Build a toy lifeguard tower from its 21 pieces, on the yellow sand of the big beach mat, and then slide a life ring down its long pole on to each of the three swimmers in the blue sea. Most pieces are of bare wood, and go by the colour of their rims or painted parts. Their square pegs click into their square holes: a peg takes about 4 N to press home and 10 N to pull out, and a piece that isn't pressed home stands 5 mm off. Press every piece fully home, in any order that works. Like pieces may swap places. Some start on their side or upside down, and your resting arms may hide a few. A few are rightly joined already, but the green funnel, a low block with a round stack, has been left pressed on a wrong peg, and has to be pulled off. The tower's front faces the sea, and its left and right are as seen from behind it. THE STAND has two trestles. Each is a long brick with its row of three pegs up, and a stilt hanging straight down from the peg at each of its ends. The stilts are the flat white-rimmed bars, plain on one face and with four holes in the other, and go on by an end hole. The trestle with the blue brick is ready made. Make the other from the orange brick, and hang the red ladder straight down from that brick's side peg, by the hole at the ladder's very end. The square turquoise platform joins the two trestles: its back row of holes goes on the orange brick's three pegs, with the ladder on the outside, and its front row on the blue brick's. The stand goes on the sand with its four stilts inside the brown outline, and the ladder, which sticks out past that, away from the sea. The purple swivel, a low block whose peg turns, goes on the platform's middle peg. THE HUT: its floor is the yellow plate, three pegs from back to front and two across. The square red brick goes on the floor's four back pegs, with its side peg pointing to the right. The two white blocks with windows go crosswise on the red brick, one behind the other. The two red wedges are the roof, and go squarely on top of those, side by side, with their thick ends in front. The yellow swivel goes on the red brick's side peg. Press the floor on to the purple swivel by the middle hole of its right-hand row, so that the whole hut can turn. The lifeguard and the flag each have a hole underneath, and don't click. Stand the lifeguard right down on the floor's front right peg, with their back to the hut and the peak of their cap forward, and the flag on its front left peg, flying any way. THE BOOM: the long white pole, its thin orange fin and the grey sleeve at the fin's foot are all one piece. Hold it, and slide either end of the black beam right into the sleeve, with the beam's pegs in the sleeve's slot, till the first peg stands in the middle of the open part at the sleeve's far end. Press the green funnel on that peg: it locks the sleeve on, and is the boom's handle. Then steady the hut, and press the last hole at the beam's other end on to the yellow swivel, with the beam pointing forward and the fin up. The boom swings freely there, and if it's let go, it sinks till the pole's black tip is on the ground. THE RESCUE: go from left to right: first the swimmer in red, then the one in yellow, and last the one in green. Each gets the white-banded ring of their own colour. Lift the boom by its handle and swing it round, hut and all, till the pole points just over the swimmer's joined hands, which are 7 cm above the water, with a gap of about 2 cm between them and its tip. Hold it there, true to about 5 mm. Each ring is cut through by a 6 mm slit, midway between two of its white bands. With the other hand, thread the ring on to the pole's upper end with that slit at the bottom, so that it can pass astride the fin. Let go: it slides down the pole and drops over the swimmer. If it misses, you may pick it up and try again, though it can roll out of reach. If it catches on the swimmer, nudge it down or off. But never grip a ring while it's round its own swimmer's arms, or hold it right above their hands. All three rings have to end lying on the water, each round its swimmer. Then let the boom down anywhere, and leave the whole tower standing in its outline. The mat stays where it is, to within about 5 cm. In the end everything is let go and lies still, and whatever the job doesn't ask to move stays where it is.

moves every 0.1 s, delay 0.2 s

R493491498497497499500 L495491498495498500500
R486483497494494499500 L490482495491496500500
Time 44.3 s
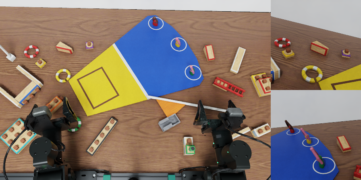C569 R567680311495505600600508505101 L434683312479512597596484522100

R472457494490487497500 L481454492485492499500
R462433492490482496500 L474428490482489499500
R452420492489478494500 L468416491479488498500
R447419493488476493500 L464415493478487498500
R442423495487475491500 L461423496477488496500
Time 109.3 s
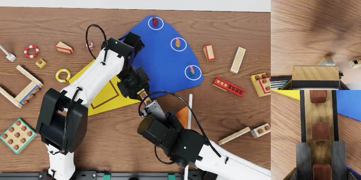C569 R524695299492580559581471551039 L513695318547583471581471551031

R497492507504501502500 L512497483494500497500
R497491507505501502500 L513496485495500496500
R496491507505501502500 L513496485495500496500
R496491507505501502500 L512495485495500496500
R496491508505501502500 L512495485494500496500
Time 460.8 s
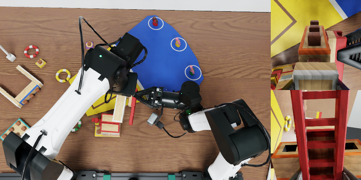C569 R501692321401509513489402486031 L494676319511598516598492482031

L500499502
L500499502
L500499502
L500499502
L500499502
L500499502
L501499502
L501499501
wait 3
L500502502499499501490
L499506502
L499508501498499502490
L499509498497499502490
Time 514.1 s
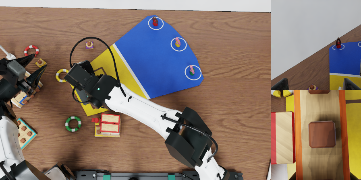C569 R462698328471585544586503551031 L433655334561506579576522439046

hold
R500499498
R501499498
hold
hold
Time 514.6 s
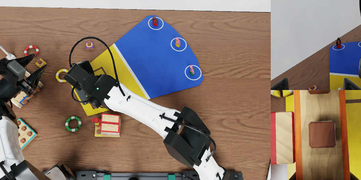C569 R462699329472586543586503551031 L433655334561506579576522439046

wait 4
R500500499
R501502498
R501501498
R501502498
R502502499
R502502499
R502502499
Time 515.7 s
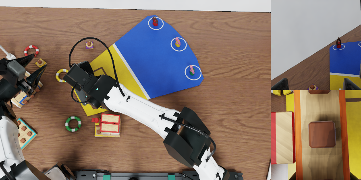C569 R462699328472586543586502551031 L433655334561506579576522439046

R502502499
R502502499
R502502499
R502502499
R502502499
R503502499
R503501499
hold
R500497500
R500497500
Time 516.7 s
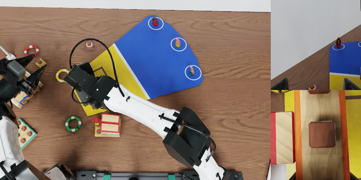C569 R462700328472586543586502551031 L433655334561506579576522439046

R501497500
R500497500
R501497500
R500497500
R500497500
R500497500
R500497500
R501497500
R500497500
R500497500
R500501500499500500490
R500505500
R500508500499500498490
R501512500
R501515500498500497490
R501519500498500496490
R501520500498500496490
R500520500498500496490
R500520500498500496490
R500520500498500496490
R500511501499500498490
R499501501500500499490
hold
R499501501
R499502501
R499501501
R499501501
R499501501
R499501501
R499501501
R499501501
R499502501
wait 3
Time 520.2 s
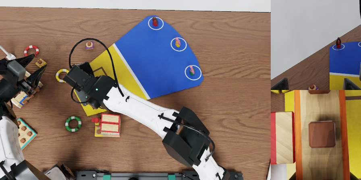C569 R462700328473586543586502551031 L433655334561506579576522439046

R500501501500500500519 L496506510495497496483
R500501500500500500519 L493513519490493493483
R500501500500500500517 L484525531481483488491
L478531539475475485500
R502498499 L470538541470466484500
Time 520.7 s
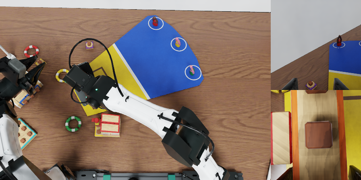C569 R462701328473586543586502551048 L432659337558509581580513441030

R504496497 L464542541468460485500
R506488493 L459544534468455488500
R509479489 L456547528468452490500
R511472486 L455547516470449494500
R509462487 L454545509472447498500
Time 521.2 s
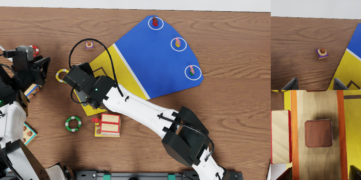C569 R462701327474587542586501551049 L426681350529540587595476479030

R506463492502500504500 L454539497475445504500
R504469496503501504500 L453533490477443509500
R501476498503501504500 L455524484482446514500
R501479498502501504500 L455515482486449519500
R501479499502500504500 L458506487493460519500
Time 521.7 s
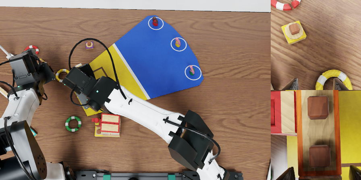C569 R464696324476588541586500552049 L415705350482575564587482546030

R501479499502500504500 L462499493499470517500
R501479499502500504500 L468491499503481512500
R501479499502500504500 L475485504505488508500
R502479499502500504500 L483484506504493506500
R501479499502500504500 L487486507504496504500
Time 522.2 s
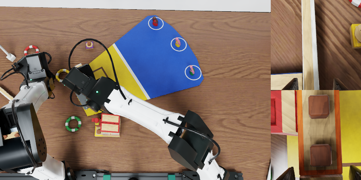C569 R464696324476588541586500551049 L404713344448575541563502577030

R501481499502500503500 L489487507503497503500
R502486499 L490489506503497503500
R501487500 L491489506503497503500
R501487500 L491489506502498503500
R501487500 L491489506502498503500
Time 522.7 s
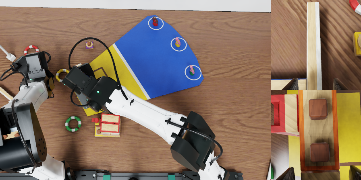C569 R464694323475587542586500551049 L403712345446573541561502579030

R501487500 L491489506502498503500
R501487500 L491489506502498503500
R501487500 L491489506502498503500
R501488500 L491489506502498503500
R501491500 L493491505502498502500
R500496500 L496495503
L498498501
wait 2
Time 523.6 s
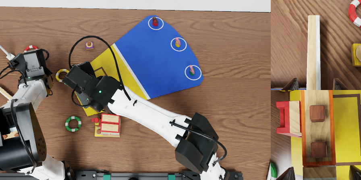C569 R465691323473586543586501551049 L401709346443571541560501580030

L496502502
L494505503
R500502500 L489510506
R500503500 L486514509
R500503500 L485516511
R500503500 L486518511
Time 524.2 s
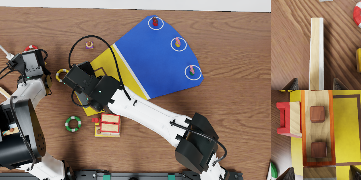C569 R464690323473586543586501551049 L398712347442571540558501581030

R500503500 L490516510500503499500
R500503500 L493513510500503499500
R500503500 L497508508500503499500
R500503500 L500504507500503499500
R500503500 L501501505500503499500
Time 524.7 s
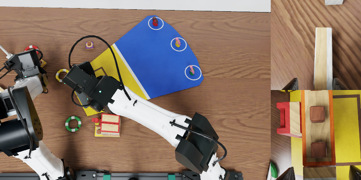C569 R464690323473586543586501551049 L392718351441571539557501582030

R500502500 L502500504500503499500
R500502500 L502501503500503499500
R500503500 L502502503
R500502500 L502502503
R500502500 L503502503
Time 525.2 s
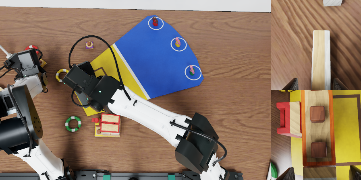C569 R464690323473586543586501551049 L391718351441571540558502582030

R500502500 L503501503
R500502500 L503501503
R500503500 L503501503
R500502500 L503501503
R500502500 L503501503
R500503500 L502501503
R500502500 L501501502
R500502500
R500502500
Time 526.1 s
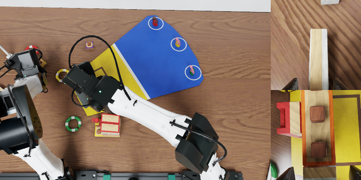C569 R464690323473586543586501551049 L392719352443571541559501581030

R500502500
R500502500
R500502500
R500502500
R500502500
R500502500
R500502500
hold
R500502500
R500502500
R500502500 L500499500500500500470
R500502500 L500499500500500500470
R500502500 L500500500500500500485
L500500500500500500485
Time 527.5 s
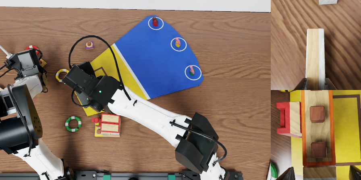C569 R464690323473586543586501551049 L392719352443571541560501580015

L500500500500500500485
R500502500
R500502500
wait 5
L501487501502500500490
L501475501503500501490
L500462500503499499490
L500450499504499498490
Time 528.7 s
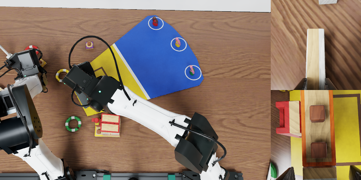C569 R464691323473586543586501551049 L392719352443572541560501580015

L499439496506496490490
L500435492507494483490
L507432481508489471490
L516432473509485463490
L527430468510481459490
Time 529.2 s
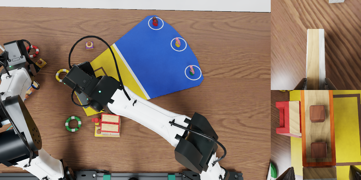C569 R464691323473586543586501551049 L393707346455583531557500582015

L535430468511478459490
L536454479509476457490
L532479490506473456490
L525508503504471454490
L519529511500469451490
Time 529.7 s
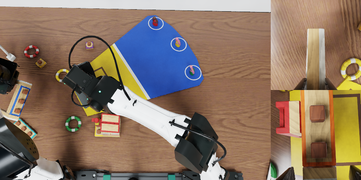C569 R464691323473586543586501551049 L400686329497598521525480595015

L516535514498467449490
L513529515498466449490
L510521516500468456490
L507516516500471461490
L510515511500479471490
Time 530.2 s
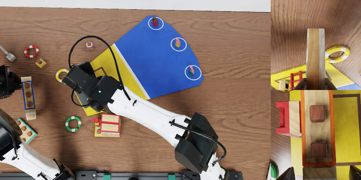C569 R464691323473586543586501551049 L403700331544587524474487596015

L511517506500486479490
L512516503500492487490
L513519499499495490490
L510516500499496492490
L508512500499497493490
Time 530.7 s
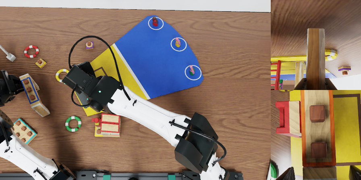C569 R464691323473586543586501551049 L403708334559574534453497588015

L509507499499497493490
L509504498499498494490
L509504497499498494490
L509504497498498494490
L509504497498498494490
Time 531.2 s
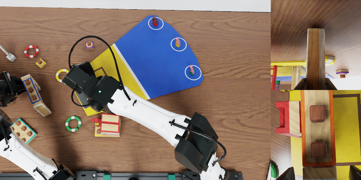C569 R464691323473586543586501551049 L403711335559573535452497588015

L509504497499498495490
L509504497499499495490
L510504497498499495490
L510503496498499494490
L510503496498499494490
L510503496498499495490
L509504497499499495490
L510503497498499495490
L510503496498499494490
L510503496498499494490
L509503497498499495490
L509504497499499495490
L509504497499499495490
L510503496498499494490
L510503496498499494490
L510503496498499495490
L509504497499499495490
L510503496498499495490
L510503496498499495490
L510503496498499495490
L510503496498499494490
L510503496498499495490
L505501500500500497490
L500498503501500500490
L498497503501500501515
L496496503501500502515
L497497502501500501513
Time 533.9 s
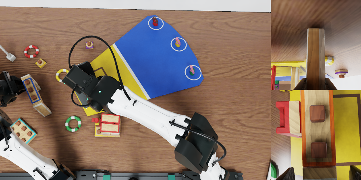C569 R464691323473586543586501551049 L402711336559572536452496588016

hold
L499497496
L498493493498500498500
L492485489499501499500
L488480486
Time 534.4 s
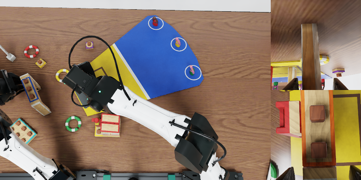C569 R464691323473586543586501551049 L400710337558573537452494587029

L488467479503506509500
L491456473506512518500
L501455461507521529500
L506454454509529539500
L511472445506535543500
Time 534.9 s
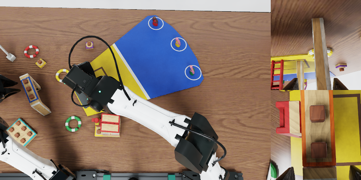C569 R464691323473586543586501551049 L395701330554576535457489590029

L511492441502537544500
L510508437496539543540
L509513434492539543540
L507515434488539543540
L506517433485538542531
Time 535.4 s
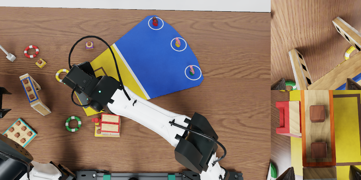C569 R464691323473586543586501551049 L397692311519593531510467594060

L503522443484533535519
L501527452483527528505
L501532469485518515500
L504534479487511505500
L504524486491505501500
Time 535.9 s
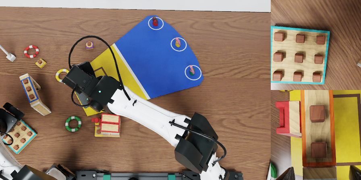C569 R464691323473586543586501551049 L396699292482596523557492581099

L506517489494503499500
L506511491496501499500
L506509493497501499500
L507509492497500499500
L507509492497500498500
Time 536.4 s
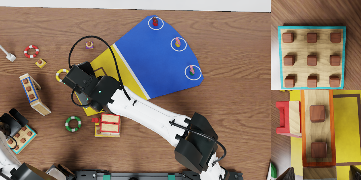C569 R464691323473586543586501551049 L395704290479596518563499578099

L507509492497500498500
L507508493497500498500
L507508493497500498500
L507508493497500498500
L507508493497500499500
L507507493497500499500
L507507493497500499500
L507507493497500498500
L508508493
L508507494
L508507494
L507507494
L507507493
L507507494
L507507494
L507507494
L507507494
L507507494
L507507494
L507506494
L505504496
L504501497
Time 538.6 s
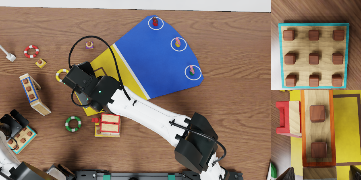C569 R464691323473586543586501551049 L396706288479597516563500578099

L503501498
L503501498
L503505499
L502508499
L499517500
L496523501
L497528500
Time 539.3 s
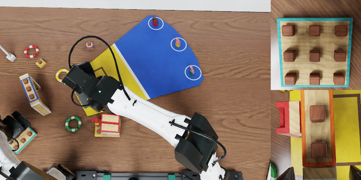C569 R464691323473586543586501551049 L396708288480597516563501578099

L498528499
L498523499
L499519499
L500512499
L500508498
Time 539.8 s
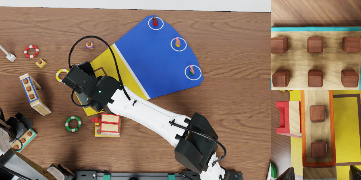C569 R464691323473586543586501551049 L394718289480597515563501577099

L500504498
L500503499
L501502499
L501502499
L501502499
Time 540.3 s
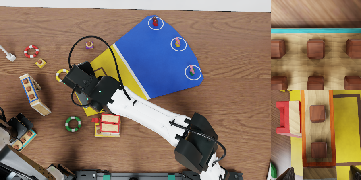C569 R464691323473586543586501551049 L394720289480597515563501577099

L501502499
L501502499
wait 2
L500500500500499500460
L500500500500499500460
L500500500500499500460
L499500500500500500460
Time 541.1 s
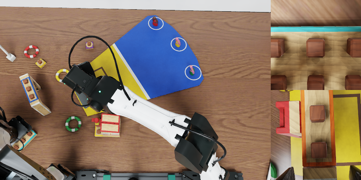C569 R464691323473586543586501551049 L394721289480597515563501577078

L500500499500500500460
L500500500500500500460
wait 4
R502498501496502505500 L496487502502500502490
R503497501492505509500 L492475504503500504490
R499481496484507521500 L493460507504501505490
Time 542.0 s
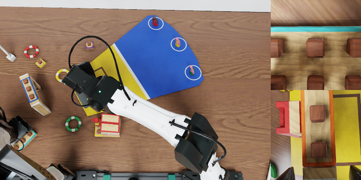C569 R464691323473586543586501552049 L394721289480597515563501577077

R497461494478510532500 L491447513505502506490
R485446495473510541500 L488430520506504508490
R474440494469508546500 L489422524506505508490
R457465503464504544500 L495416533508509510490
R446493510459499541500 L500414539509512511490
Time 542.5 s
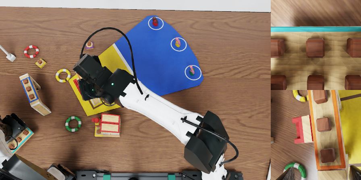C569 R461683325449580532584537540049 L395708289482597514564501577077

R450502509462494533500 L509425551510517511490
R461502501466491526500 L516437561510521510490
R477487494477492518500 L523456559508521507490
R487473493487494513500 L525471552506518504490
R495474496493496509500 L516491533501511500490
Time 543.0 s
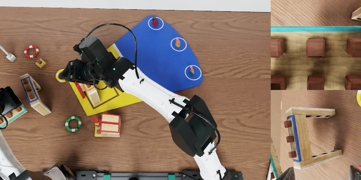C569 R443682331417555508556581516049 L399681307477593528580502560077

R498482500497498506500 L507503520497505497490
R500486502498499504500 L500507511496501497490
R500487503499499504500 L500506509497501497490
R500487504499499504500 L500497508
R500487504500499504500 L501492507
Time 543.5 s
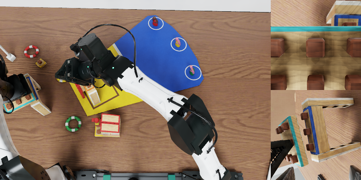C569 R440679329413550501549586511049 L404684317483595526587502550077

R501488504500500503500 L501489507503501501490
R501488505500500503500 L501488507503501501490
R501488505500500503500 L501488507503501501490
R501488504500500503500 L501488507503501502490
R501488505500500503500 L501488507503501502490
R501488504500500503500 L501488507503501501490
R501488504500500503500 L501488506503501501490
R501488504500500503500 L501488507503501501490
R501488504500499503500 L501488507503501501490
R501488504500499503500 L500488506503501501490
R501488504501500503500 L500488506503501502490
R500489504 L500488507503501502490
R500490504 L501488506503501501490
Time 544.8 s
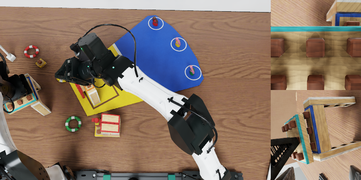C569 R440678329413549500549587510049 L405685317485596524587502550077

R501490504 L501488507503501501490
R501490504 L501488507503501501490
R501490504 L500488506503501501490
R501490504 L500488507503501502490
R501490504 L500488507503501502490
R500490503 L500488506503501501490
R500491502 L501488507503501501490
R499492500 L501488507503501501490
R499494499 L500488507503501502490
R500494500 L500488506503501502490
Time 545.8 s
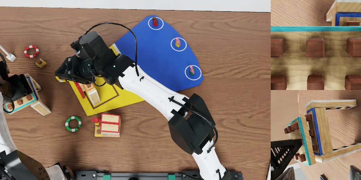C569 R440677330412548501548587510049 L405685317485596524587502550077

R500494500 L501488507503501501490
R499494500 L501488507503501501490
R499494500 L499494505502501500490
R500494500 L498500505500501499490
R500495500 L498500507
R500495499 L498498509501502500490
R500495500 L497498511501503499490
R500495499 L497498512501503499490
R500495499 L498498510501503499490
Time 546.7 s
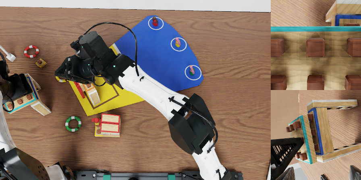C569 R440677330412548501547587511049 L404686318485596524587501550077

R500495499 L499497507
R500495499 L499497506
R500495499 L499497505
R500495499 L499497505
R500495500 L500497505
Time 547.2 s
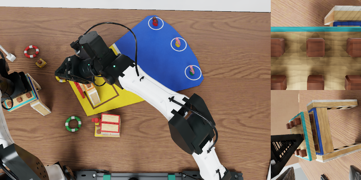C569 R440677330412548501547587511049 L404686319486596524588501548077

R500496500 L500497505
R500496500 L499497505
R500496500 L499497505
R500496500 L499497505
R500496500 L500497505
R500496500 L500497505
R500496500 L500497504
R500496500 L500497503
R500496500 L500497503
R500496500 L500497503
R500496500 L500497503
R500497500 L500497503
R500498500 L500497503
L501497503
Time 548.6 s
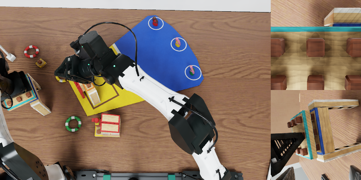C569 R440676330412547501547588511049 L404686320486596524588501548077

L501497502
L501497502
L501497502
L501497502
L501497502
L501494502502500501490
L502491501
L502488500503500502490
L502484500505500503490
L501485500505500503490
L501485500504500503490
